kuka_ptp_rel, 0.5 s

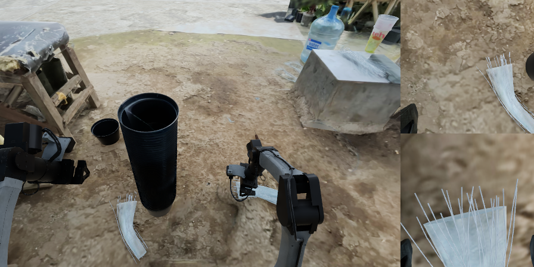R joints 3 117 88 -56 -12 -78, 399 -251 57, 6 21 -98, 99 -15 3, 98. L joints 12 76 98 -83 6 11, 278 352 322, 49 0 -87, -1 -100 -1, 98. Camera -73 -35 861, 70 -2 -71, -1 -100 3

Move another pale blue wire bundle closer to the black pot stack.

R: PTP_REL {A1 -0.85, A2 1.55, A3 2.12, A4 -1.41, A5 -0.20, A6 -2.09}
L: GRIP(98.2)
